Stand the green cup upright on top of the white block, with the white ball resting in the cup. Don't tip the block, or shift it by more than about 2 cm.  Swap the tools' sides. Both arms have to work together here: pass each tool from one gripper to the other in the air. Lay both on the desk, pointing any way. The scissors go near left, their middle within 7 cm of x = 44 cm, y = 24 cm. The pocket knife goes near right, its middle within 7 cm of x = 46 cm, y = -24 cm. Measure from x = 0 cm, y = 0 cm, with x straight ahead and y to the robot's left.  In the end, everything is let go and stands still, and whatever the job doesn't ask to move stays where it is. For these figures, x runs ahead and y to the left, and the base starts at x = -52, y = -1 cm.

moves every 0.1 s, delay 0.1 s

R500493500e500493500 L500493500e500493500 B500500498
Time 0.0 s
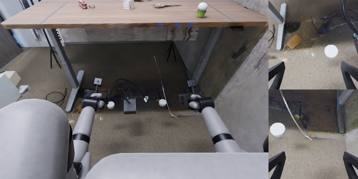C546 R582654384511567573598480504089e573599267 L443651385488564576598520498089e453600266

R501488498e501486499 L498486500e500486500
R500483498e501480499 L498480500e500480500
R500481498e500479499 L499478500e500479500
R501480498e500478499 L500478500e500478500
R501480499e501478500 L500479500e500478500
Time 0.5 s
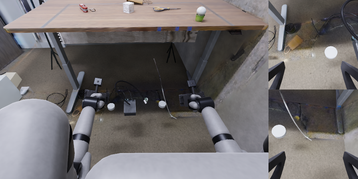C546 R584655383511567573598480503089e574601266 L445652385489564576598520497089e454601266

R501479499e501478500 L500479500e500478500
R501481498e500479499 L500478501e500479500
R500481498e500479499 L500478501e500479500
R500480499e501478500 L500477501e500478500
R501479499e501478500 L500477500e500478500
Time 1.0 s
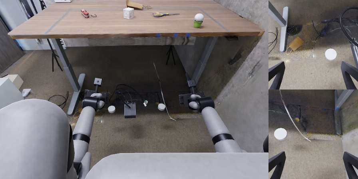C546 R583651386511567573598480503089e573596269 L443647388489564576598520498089e453596269

R501480498e500478499 L500477501e500478500
R500481498e500478499 L500479500e500478500
R501480499e501478500 L500478500e500478500
R501480499e501478500 L499477501e500478500
R501480499e501479499 L500478501e500479500
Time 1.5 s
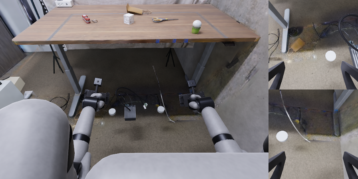C546 R585655386511567573598480503089e576600270 L446652388489564576598520498089e456601269

R501480498e500479499 L500478500e500479500
R500481498e500479499 L500478500e500478500
R500480499e500478500 L500478500e500478500
R500480499e501478500 L500479500e500478500
R500480498e501478499 L500479500e500478500
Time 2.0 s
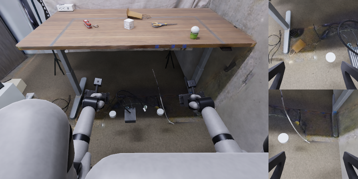C546 R584656386511567573598480503089e574602269 L445653388489564576598520497089e454602270

R501480498e501478499 L500478500e501478500
R501480498e500478499 L500477501e501478500
R501480499e500479500 L500478500e500479500
R501480499e501479500 L500479500e500479500
R501480499e501479500 L499479500e500479500
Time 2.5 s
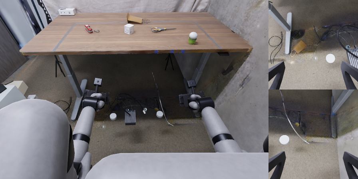C547 R583658385512567573598480503089e573604268 L444655387489564576598520497089e453604269

R500480498e500478500 L499479500e500478500
R500480498e500478499 L499479500e500478500
R501480499e501478500 L500477500e500478500
R501480499e501478500 L500478500e500479500
R500480498e500479499 L499479500e500478500
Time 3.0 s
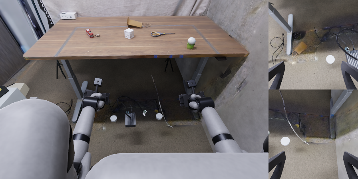C546 R585657387511567573598480503089e575602271 L446654389489564576598520498089e455603271

R500480498e500479499 L499479500e500478500
R501480499e501478500 L500478500e500478500
R501479499e501478500 L500478501e500479500
R501480499e501479500 L500478501e500479500
R500480499e500479500 L500477501e500478500
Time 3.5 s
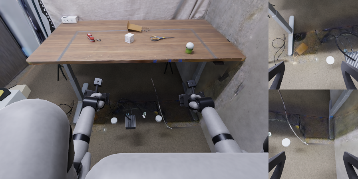C546 R587652384511567573598480503089e577597268 L448649387489564576598520497089e457598268

R500480499e500478500 L500477500e500478500
R500481498e500478499 L499477500e500478500
R501481498e501478499 L499478500e500478500
R501480498e501478499 L500479500e500478500
R501480498e501479499 L500479500e501478500
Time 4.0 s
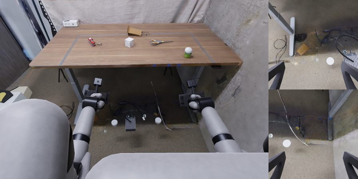C546 R585654382511567573598480504089e576600266 L446651384488564576598520498089e456600265

R501481498e500479500 L500478500e500479500
R500480499e500479500 L500478500e500479500
R500480499e501478500 L500479500e500478500
R501485499e501483500 L499485500e500483500
R501492498e500490499 L499490500e500490500
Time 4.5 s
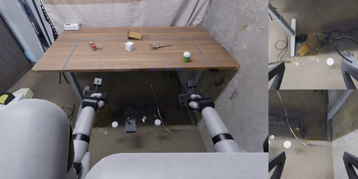C546 R584658384511567573598480504089e575604267 L445654385488564576598520498089e455604266

R501498499e500496499 L500496500e501496500
Re500497500 L500498500e501497500
R501501498e500497500 L500498500e500497500
R501501498e500497499 L500498500e500497500
R501502498 L499498501
R501501498 L499498500
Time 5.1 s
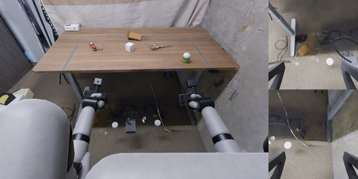C546 R587658382511567573598480503089e577604265 L448656383489564576598520498089e457605265

hold
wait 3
R504496494500498500500 L498496500498504502500
R507493489500497501500 L497493499497508503500
R510490481500495502500 L496487499495515506500
R514489476500494502500 L495481500495518507500
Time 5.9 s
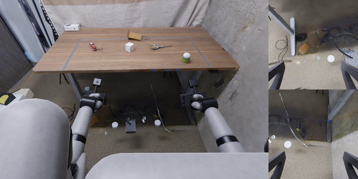C546 R588656379508567574598481506089e581604261 L447655382493567574597522489089e452603264

R520485468500492502500 L490478499494521509500
R521483463500490503500 L489478498492524511500
R524481460499489503500 L488477498491525512500
R522482459499488503500 L487474499492525512500
R521481459500488502500 L487474499493525511500
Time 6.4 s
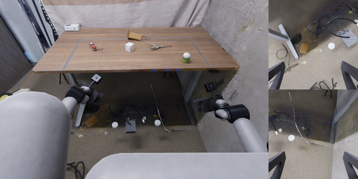C546 R599646363493566575597486521089e593602243 L444647380510578562581530449089e434590266

R519482458500488503500 L488474498493525511500
R517483458499488504500 L487476497492525512500
R518482459499488503500 L487476498492525512500
R518482459500488503500 L485477498491524511500
R517482459500488504500 L486477497491524511500
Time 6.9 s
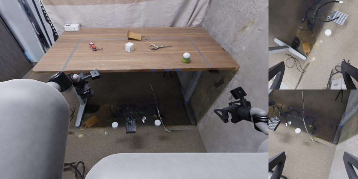C546 R612634344476564573592490539089e601595224 L440636378521588543543531415089e422571270

R517483459499489504500 L487476497492524511500
R520482459499489504500 L488477497492524511500
R522482459499489504500 L487478497491524511500
R522482459500490504500e487503489 L488478497491524510500
R522482461500490504500e486507495 L491477498492524510500
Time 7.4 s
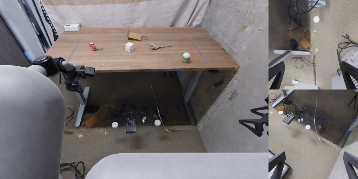C546 R622623324458562566582495557089e600591212 L433626375517597519497520402089e421559276

R524481462501491504500 L494478498492525510500
R522481469501492502500 L495481498492522509500
R515484474501493502500 L495482499493519508500
R510489480500494502500 L497485500495516506500
R510491483500496501500 L498487501496512505500e511482515
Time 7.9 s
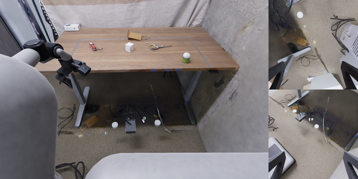C546 R632614308445559560573498568089e598591210 L430618373506600501457503410089e425553284

R505495490 L498492502498506503500e507485510
R502499495 L500494503
R499500498 L502497502
R499500498
R499500498
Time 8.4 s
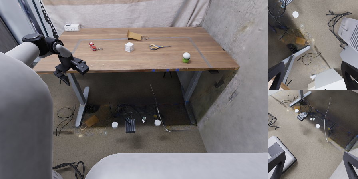C546 R634613305444558559572499570089e598590210 L429615373502600497450499413089e427549287

R499500498
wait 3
B505501500
B510501500
B515502500
B518502500
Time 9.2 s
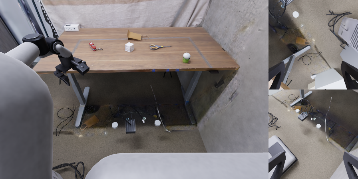C546 R634613305443558558571499570089e598590210 L429615373502600497450499413089e427549287

B518503500
B518503500
B518503500
B519503500
B519503500
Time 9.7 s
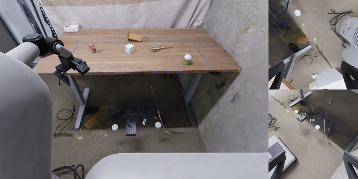C546 R631613307443558558571499570089e595590212 L426615375502600497450499413089e424549289

B519503500
B519503500
B519503500
B519503500
B519504500
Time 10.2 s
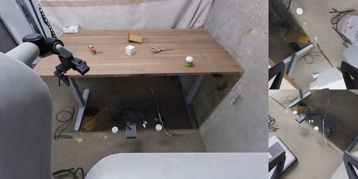C546 R629610307443558558571499571089e594587212 L424612374502600497451499413089e423546288

B519504500
B519504500
B519503500
B518503500
B518503500
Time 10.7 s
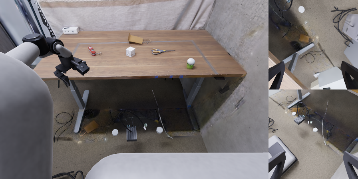C546 R631613305444558558571499570089e594591210 L426616374502600497450499414089e424550288

B518503500
B519503500
B519503500
B519503500
B519503500
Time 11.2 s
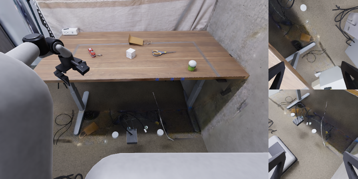C546 R630612307443558558571499570089e595589213 L425614376502600497450499413089e423548290

B519503500
B519503500
B519503500
B518503500
B518503500
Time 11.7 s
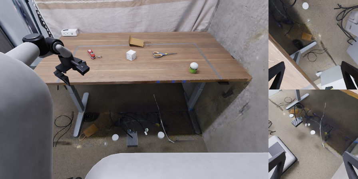C546 R633610306443558558571499571089e598587211 L428612373502600497451499413089e426546287

B518503500
B519503500
B519504500
B519504500
B519504500
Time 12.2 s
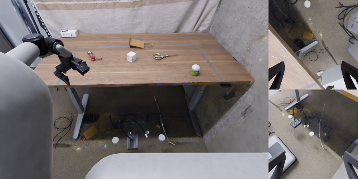C546 R632612306443558558571499570089e596589211 L426614374502600497450499413089e425549288

B519503500
B519503500
B519503500
B519503500
B519503500
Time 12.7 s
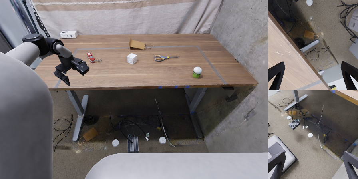C546 R630611311444558558571499570089e594588217 L425613381502600497450499414089e423547295

B518503500
B518503500
B518503500
B519503500
B519503500
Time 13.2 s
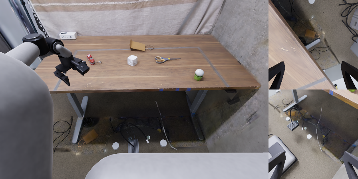C546 R630611307444558558571499570089e594588212 L425613376502600497450499413089e423547290

B519503500
B519503500
B519503500
B519503500
B519503500
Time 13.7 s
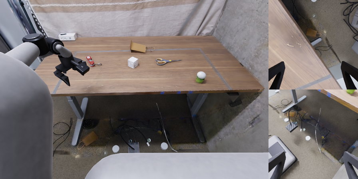C546 R635609305444558558571499570089e599587210 L430612374502600497450499414089e428546288

B519504500
B518504500
B518504500
B518503500
B519503500
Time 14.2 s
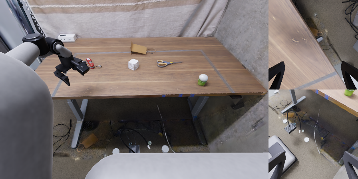C546 R629612307443558558571499571089e594590212 L424615375502600497450499413089e422549289

B519503500
B519503500
B519503500
B519503500
B519503500
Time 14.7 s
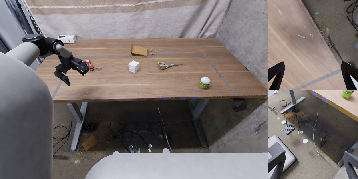C546 R633614308444558559572499569089e596591214 L428616380502600497449499414089e426550293

B519503500
B519503500
B519503500
B518503500
B518503500
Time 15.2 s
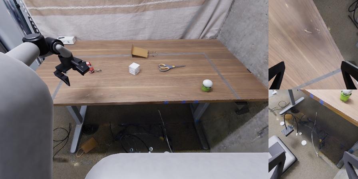C546 R629613312444558559572499570089e592590217 L424615382502600497449499414089e422549296

B518503500
B519503500
B519503500
B519504500
B519504500
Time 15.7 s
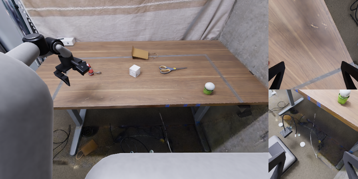C546 R631611310443558558571499570089e596589215 L426614378502600497450499413089e425548291

B519504500
B519503500
B519503500
B519503500
B518503500
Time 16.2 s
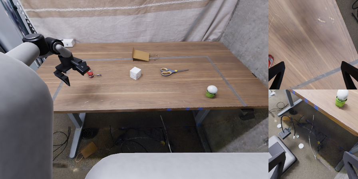C546 R633610307443558558571499571089e598588212 L428612375502600497450499413089e426547288

B518503500
B518503500
B519503500
B519503500
B519503500
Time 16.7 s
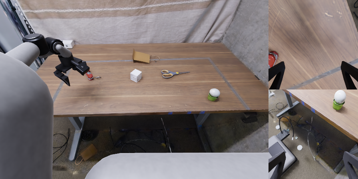C546 R632610308443558558571499570089e596587213 L427612376502600497450499413089e425546290

B519503500
B519503500
B519503500
B519503500
B519503500
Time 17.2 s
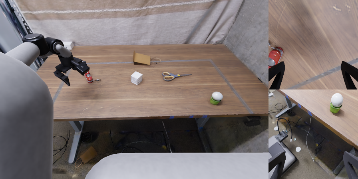C546 R630609307444558559572499569089e593587213 L426612378502600497449499414089e423546292

B519503500
B518504500
B518504500
B518504500
B519503500
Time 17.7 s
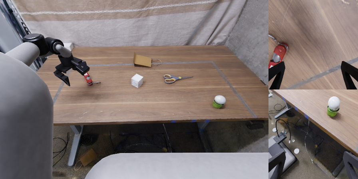C546 R632611309443558558571499570089e597588214 L427613378502600497450499413089e426547291

B519503500
B519503500
B519503500
B519503500
B519503500
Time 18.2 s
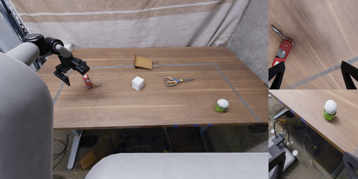C546 R636612312443558558570499571089e601589217 L430614379502600497451499413089e429548293

B519503500
B519503500
B518503500
B518503500
B518503500
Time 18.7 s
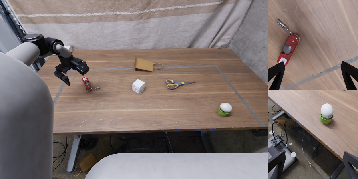C546 R633609309443558558571499570089e598586214 L428611377502600497450499413089e427545290

B519503500
B519503500
B519503500
B519503500
B519503500
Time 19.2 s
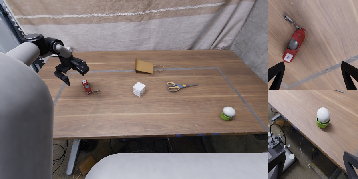C546 R632609310443558558570499571089e598586215 L427611376502600497451499413089e426545290

B519503500
B519504500
B519504500
B519504500
B518503500
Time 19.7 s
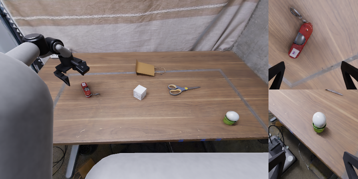C546 R634613304443558558571499570089e598591209 L429616372502600497450499413089e427550286

B518503500
B513502500
B509502500
hold
hold
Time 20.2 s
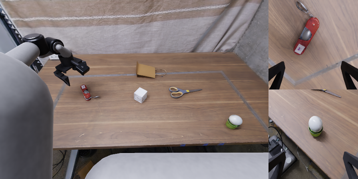C546 R632608312443558558571499570089e596586217 L427611380502600497450499413089e425545294

hold
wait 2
R498505504500499501500
R495511508
R489522515501497501500
R487527522502496501500
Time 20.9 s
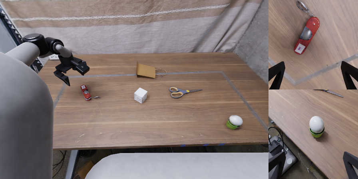C546 R630612313441557557570500572089e597586218 L427611380502600497450499413089e425545294

R486530524502496502500
R488528524502496501500
R491521519502497500500
R494514515
R499505508
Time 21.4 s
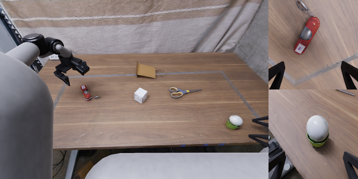C546 R623626323435554554564501577089e599588224 L427611380502600497450499413089e425545294

R500501504
R501500502
R501500502
R501500502
R500500502
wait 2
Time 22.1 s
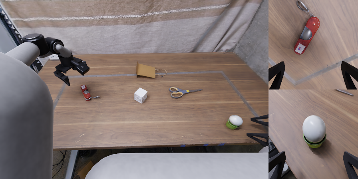C546 R623627324436554555565500576089e599588225 L427611380502600497450499413089e425545294

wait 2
R495502505500499501500
R491506509
R487511512
R485513514
R482512514
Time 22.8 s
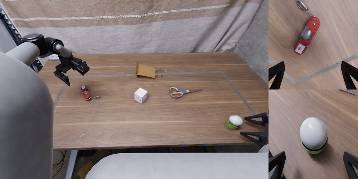C546 R619631328435554554564501577089e599589227 L427611380502600497450499413089e425545294

R483509515
R488506511
R490505508
R495501504501500500460
R497499502501500500460
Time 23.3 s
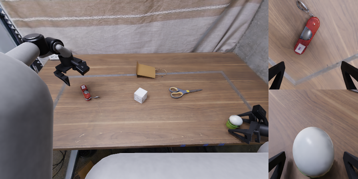C546 R613636333435554553564500577082e599590230 L427611380502600497450499413089e425545294

R500498501501500500463
R499498501501500501483
R499498500500500501490
R499499499500500501490
R500499499500500501490
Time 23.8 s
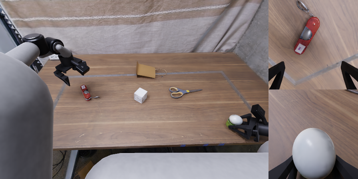C546 R613636334435554554564499577047e599590230 L427611380502600497450499413089e425545294

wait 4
R499493500
R497487501
R493477503
R490473502
R483470504
R477469507
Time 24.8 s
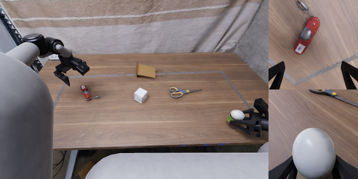C546 R610627336435553554564500577047e599590229 L427611380502600497450499413089e425545294

R466474512500497499490
R461480514500497499490
R455488517500497499490e497505507
R452493519501496500490e498506511
R452493522502497500490
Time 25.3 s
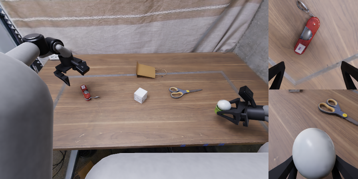C546 R591618341432554550560501580047e599590229 L427611380502600497450499413089e425545294

R454494522501498499490
R452494521501497498490
R454493521501496498490
R455493521501496498490
R455492522502497498490
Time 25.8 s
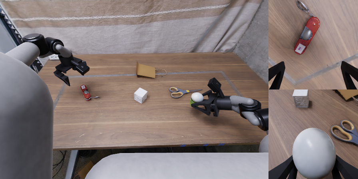C546 R566617351429553546555502583047e600592239 L427611380502600497450499413089e425545294

R454492521502497498490
R454492522502496498490e504494534
R455491523502497498490e501493537
R458492524502498498490
R458493524502498499490
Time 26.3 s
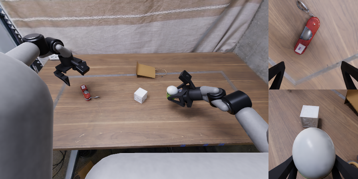C546 R541616360426554541549501587047e600590255 L427611380502600497450499413089e425545294

R456492524502498500490
R456492524502498499490
R455491524502498499490
R459493522501498500490
R462495521501498500490
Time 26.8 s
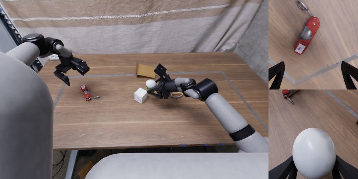C546 R517615370424554536544501590047e591591272 L427611380502600497450499413089e425545294

R473505516
R481511511
R492516506
R497516502
R501512501
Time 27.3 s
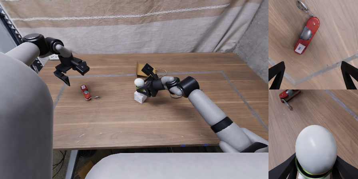C546 R507619376424554535542501591047e583592279 L427611380502600497450499413089e425545294

R501511500
R500507499
R499503500
hold
hold
